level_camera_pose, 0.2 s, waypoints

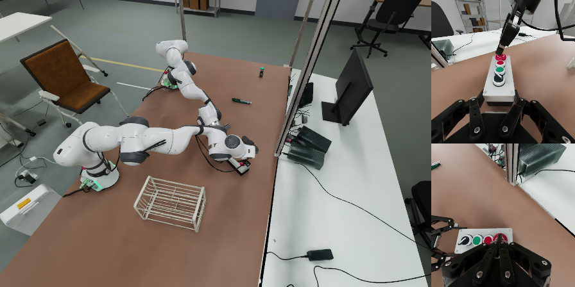R 189 1030 714, 30 90 32, 61 8 -79, 0. L 107 1079 815, 50 56 -66, -80 1 -61, 71. Camera 1130, 1 77 64, 100 -1 0
R547758429530590532561508421000 L527770454550556434420501439071

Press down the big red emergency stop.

R547756429529590532561508421022 L527770454550556434420501439031
